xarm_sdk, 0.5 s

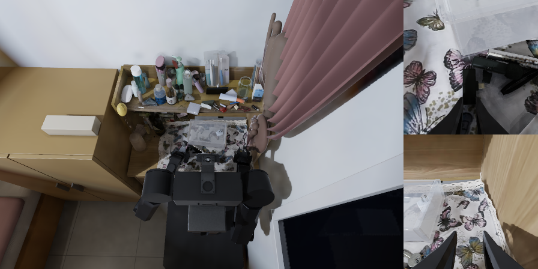R 317 -220 137, 92 -10 -37, -10 -99 0, 30. L 337 134 17, 61 -24 -75, -36 -93 1, 15. Camera -193 27 1303, 46 0 -89, 2 -100 1
right.set_servo_cartesian([316.9, -220.5, 137.0, 179.4, -68.2, -5.4])
right.set_gripper_position(253)
left.set_servo_cartesian([336.6, 133.9, 16.6, 179.2, -41.1, -20.6])
left.set_gripper_position(125)

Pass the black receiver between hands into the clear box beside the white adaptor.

right.set_servo_cartesian([318.3, -214.6, 138.2, 186.6, -67.3, -10.2])
left.set_servo_cartesian([333.6, 123.4, 59.3, 171.0, -45.9, -18.5])
left.set_gripper_position(0)
